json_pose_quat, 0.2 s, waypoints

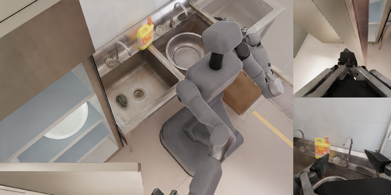R 304 -338 287, 94 35 -1, 34 -91 23, 87. L -274 741 264, 64 45 -62, 24 -89 -40, 0. Camera -335 768 1673, 32 -26 -91, -63 -77 0
{"right": {"position": [0.304, -0.338, 0.287], "rotation": [0.045, -0.680, -0.205, -0.702], "gripper": 0.087}, "left": {"position": [-0.274, 0.741, 0.264], "rotation": [0.236, -0.899, -0.037, -0.366], "gripper": 0.000}}

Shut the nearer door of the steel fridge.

{"right": {"rotation": [0.045, -0.681, -0.205, -0.702], "gripper": 0.088}, "left": {"position": [-0.262, 0.759, 0.264], "rotation": [0.250, -0.888, -0.045, -0.384]}}
